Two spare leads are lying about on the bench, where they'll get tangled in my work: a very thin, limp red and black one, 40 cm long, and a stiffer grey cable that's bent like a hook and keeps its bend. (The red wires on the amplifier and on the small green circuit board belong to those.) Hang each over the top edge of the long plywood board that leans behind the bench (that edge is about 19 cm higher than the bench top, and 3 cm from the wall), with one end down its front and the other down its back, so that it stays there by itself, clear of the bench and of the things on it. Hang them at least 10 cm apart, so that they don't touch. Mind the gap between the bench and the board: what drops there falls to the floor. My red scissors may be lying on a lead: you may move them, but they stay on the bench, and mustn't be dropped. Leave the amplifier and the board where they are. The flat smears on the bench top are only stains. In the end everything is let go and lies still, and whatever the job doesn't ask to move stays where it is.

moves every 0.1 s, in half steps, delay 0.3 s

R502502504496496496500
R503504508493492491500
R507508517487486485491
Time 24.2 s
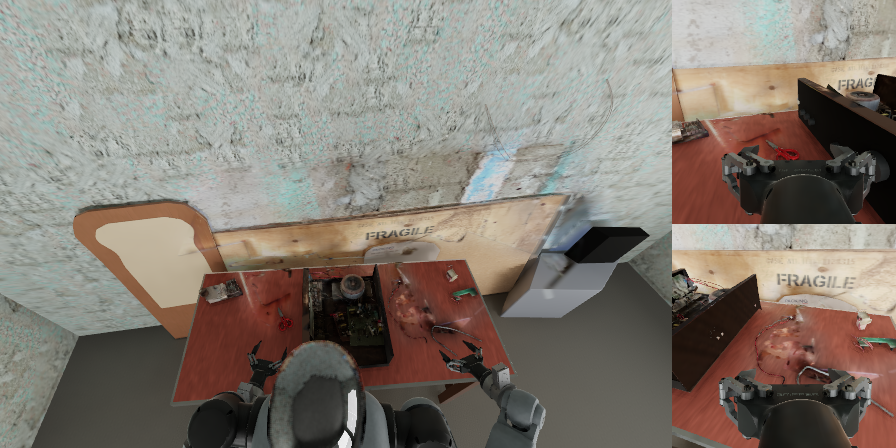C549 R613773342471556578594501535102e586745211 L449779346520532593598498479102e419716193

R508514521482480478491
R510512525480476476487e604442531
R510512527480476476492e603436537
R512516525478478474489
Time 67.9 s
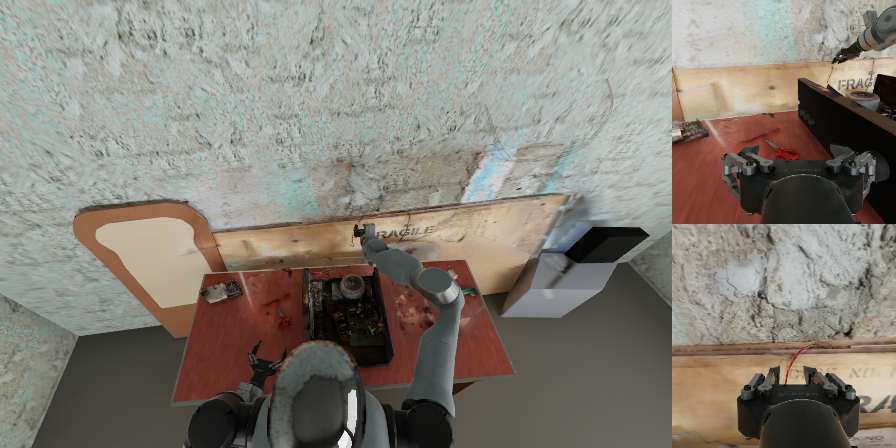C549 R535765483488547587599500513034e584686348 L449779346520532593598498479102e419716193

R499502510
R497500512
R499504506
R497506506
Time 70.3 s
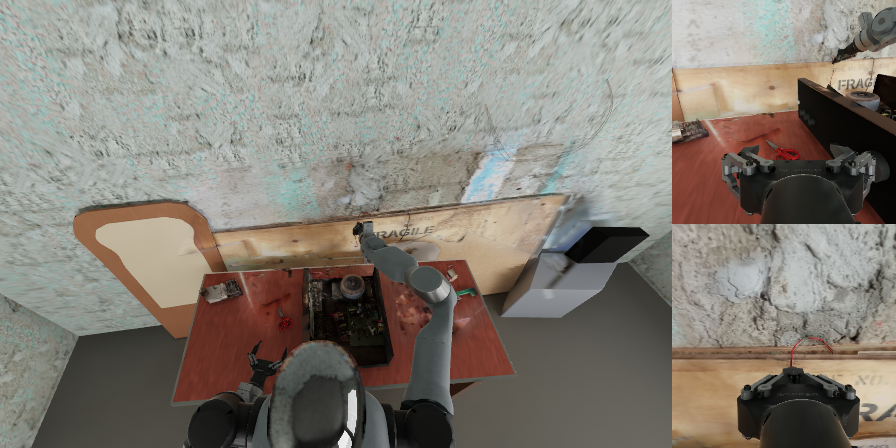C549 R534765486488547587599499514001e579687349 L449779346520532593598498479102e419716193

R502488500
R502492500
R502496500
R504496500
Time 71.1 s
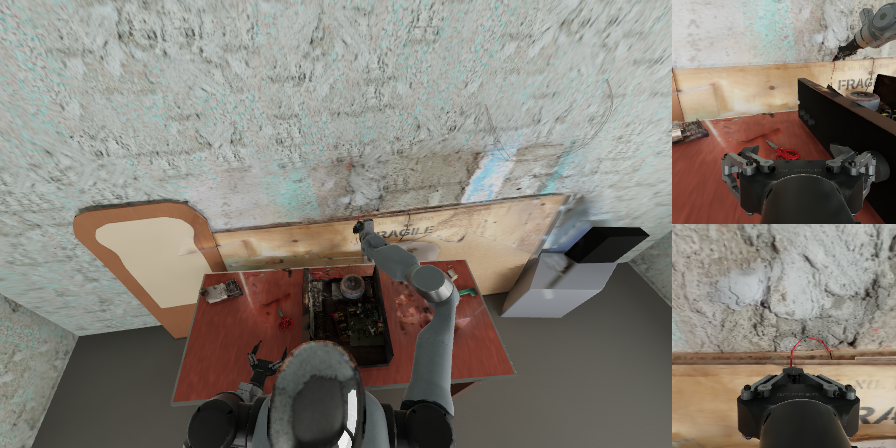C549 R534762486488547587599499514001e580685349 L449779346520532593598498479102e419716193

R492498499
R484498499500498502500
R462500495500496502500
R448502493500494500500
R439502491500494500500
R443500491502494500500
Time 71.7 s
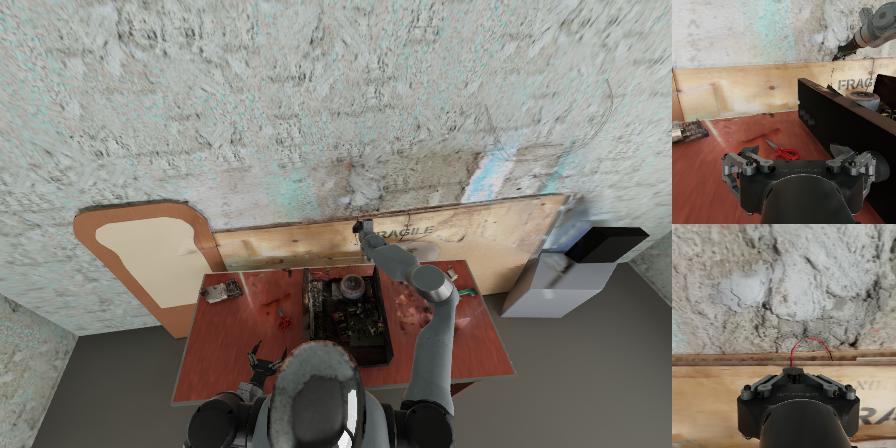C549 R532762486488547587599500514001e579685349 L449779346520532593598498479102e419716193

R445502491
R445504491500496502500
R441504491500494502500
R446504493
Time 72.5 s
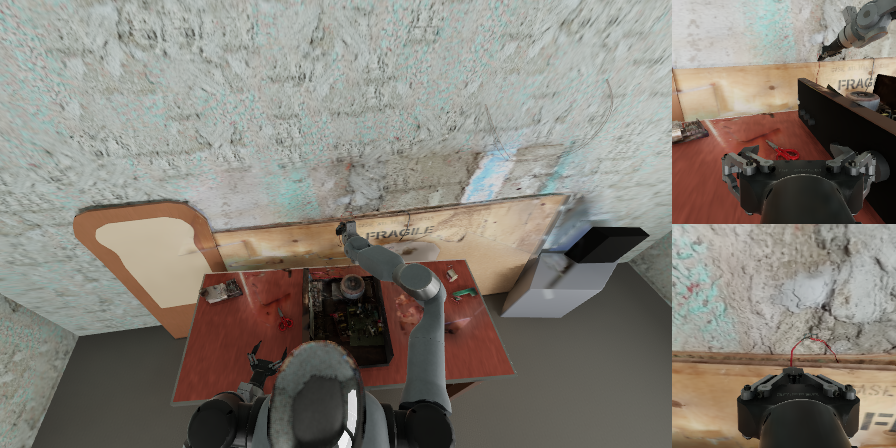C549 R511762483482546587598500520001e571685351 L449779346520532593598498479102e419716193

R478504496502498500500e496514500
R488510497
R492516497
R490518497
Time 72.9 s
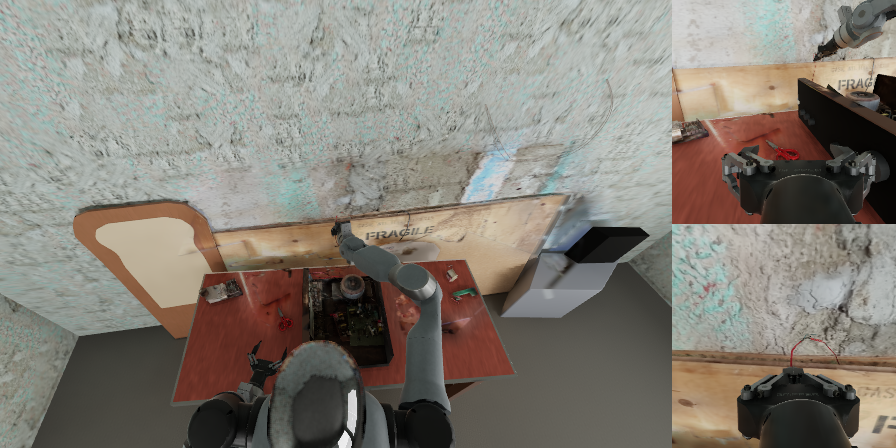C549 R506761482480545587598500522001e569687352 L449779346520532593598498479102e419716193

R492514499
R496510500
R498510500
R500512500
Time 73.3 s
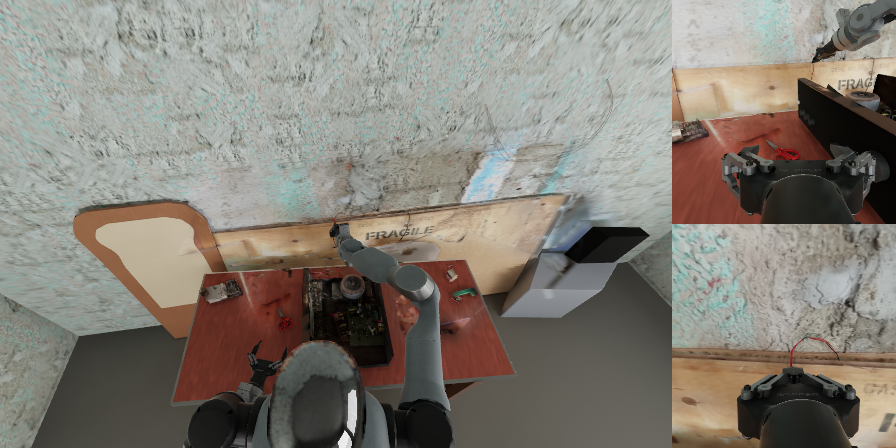C549 R505764482480545587598500522001e568688352 L449779346520532593598498479102e419716193

R498514500
R498510500
R498506500
hold
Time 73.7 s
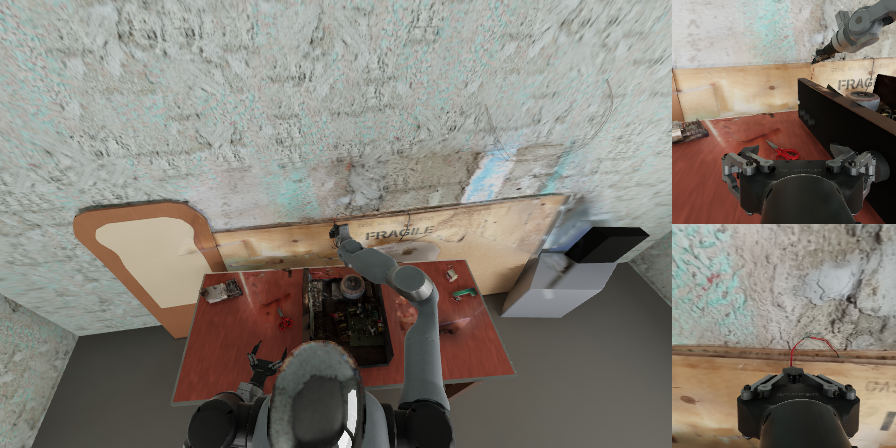C549 R504765482480545587598500522001e567689352 L449779346520532593598498479102e419716193

hold
hold
hold
hold
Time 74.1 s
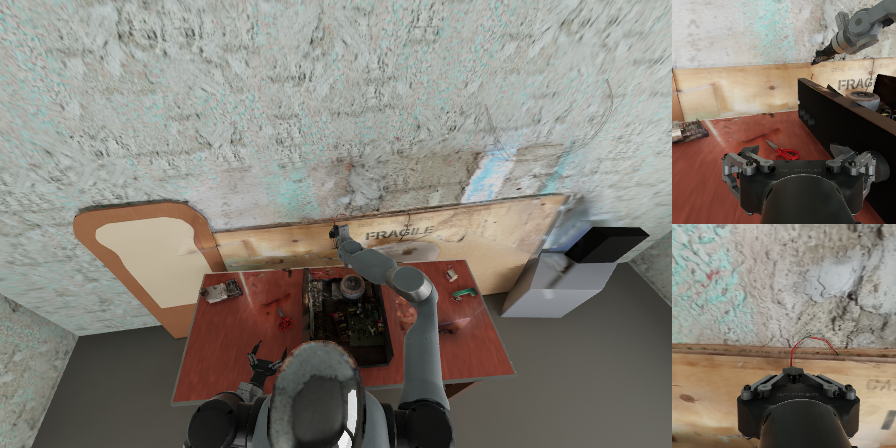C549 R504766482480545587598500522001e567690352 L449779346520532593598498479102e419716193

hold
R500500500500498500525
R500500500500498500525
R502500500500500500520
R502500500500500500506
hold
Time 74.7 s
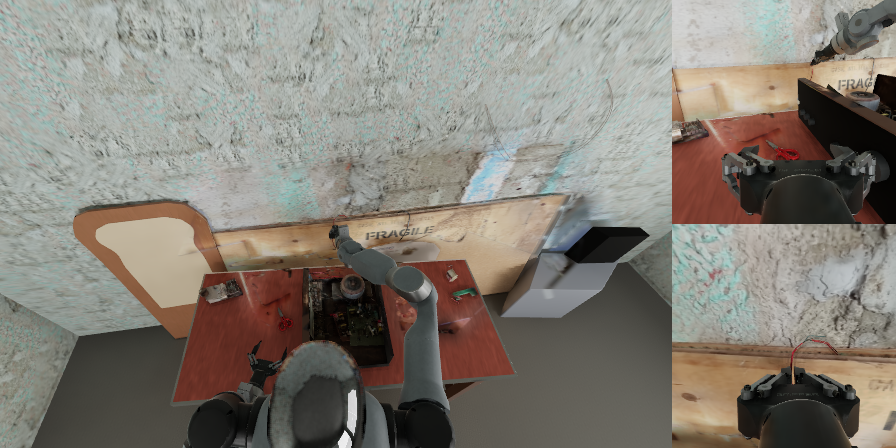C549 R504766482479545587597500523012e567690352 L449779346520532593598498479102e419716193

hold
hold
R503492490
R504484478
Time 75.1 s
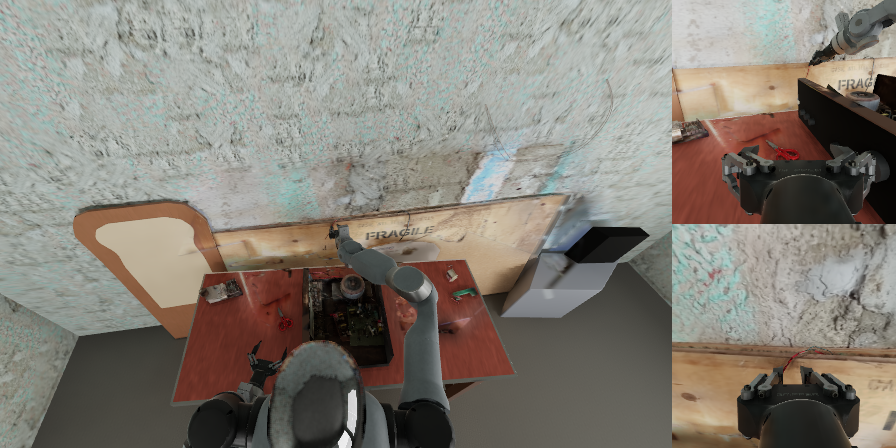C549 R504766482479545587597500523025e567690352 L449779346520532593598498479102e419716193

R508464459
R507454442
R508448434500498502527
R506450430498498502527
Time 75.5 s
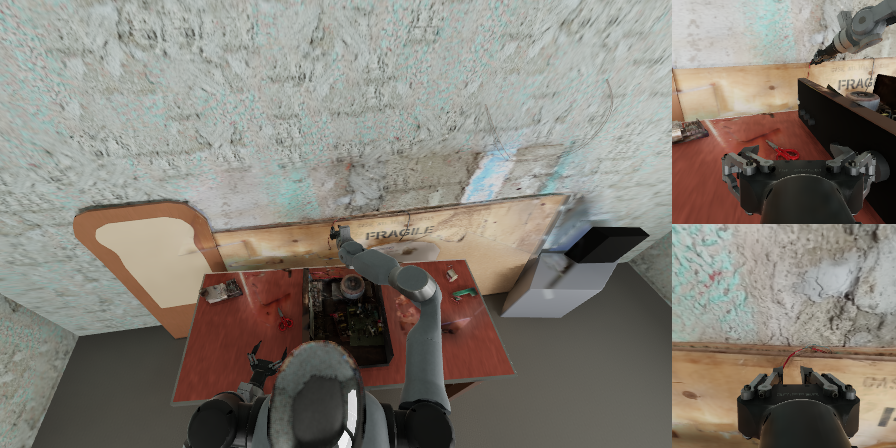C549 R505764479480545587597500523025e571687351 L449779346520532593598498479102e419716193

R505456440498498500533
R500460452500498500519
R498478472500500502511e525492490
R497492488e512506495
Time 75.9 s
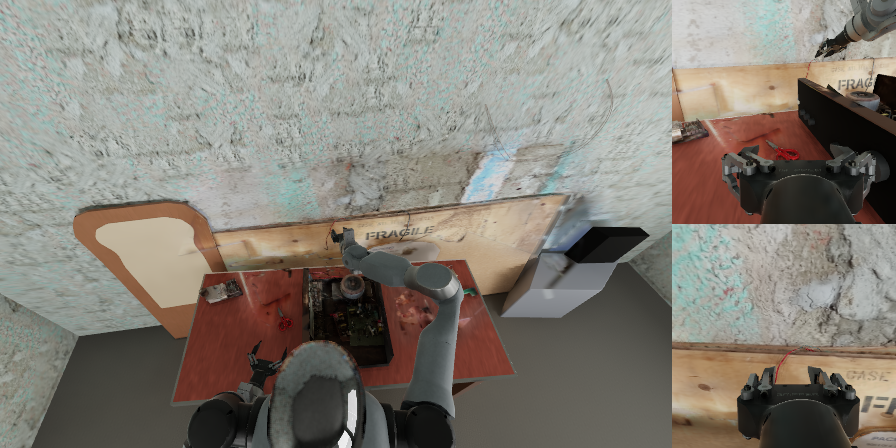C549 R509755467480546587597500522051e582678348 L449779346520532593598498479102e419716193

R496502498
R496504498
hold
hold
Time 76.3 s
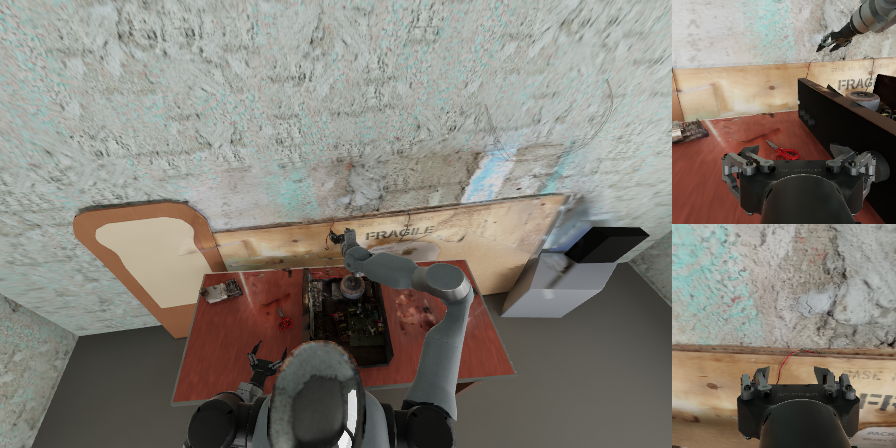C549 R509751463480545587597501522066e586675346 L449779346520532593598498479102e419716193

hold
hold
hold
hold
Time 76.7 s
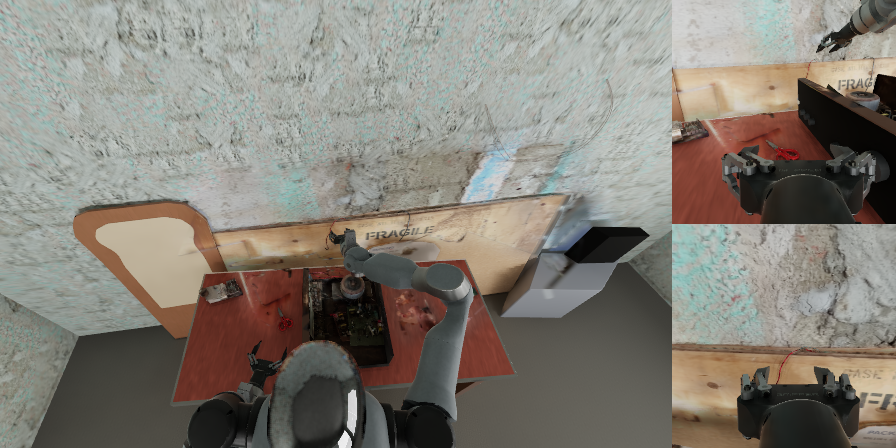C549 R509751463480546587597501522066e586675346 L449779346520532593598498479102e419716193

hold
hold
hold
hold
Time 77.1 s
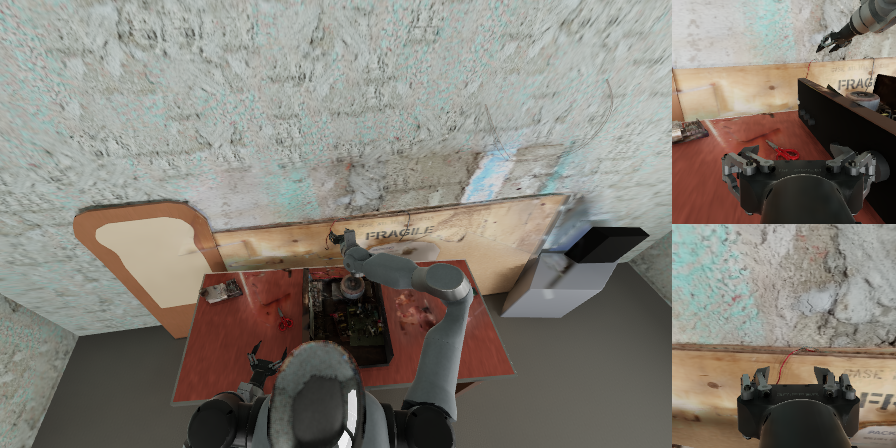C549 R509751463479546587597501523066e586675346 L449779346520532593598498479102e419716193

hold
hold
hold
hold
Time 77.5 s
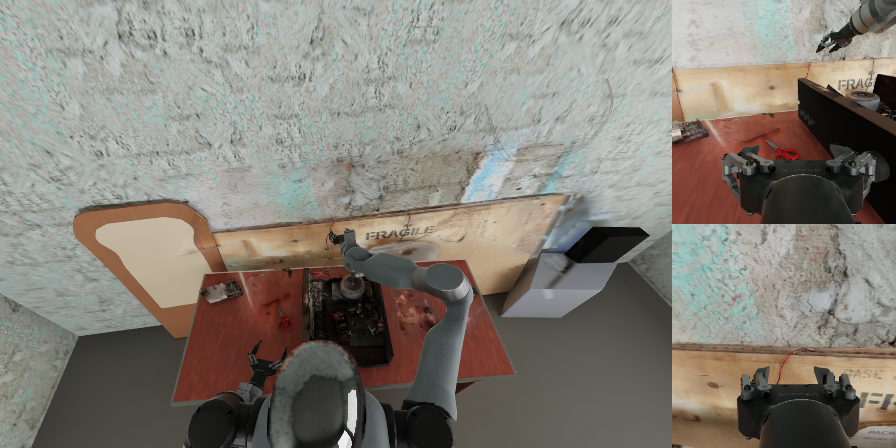C549 R509751463479546587597501523066e586675346 L449779346520532593598498479102e419716193

done
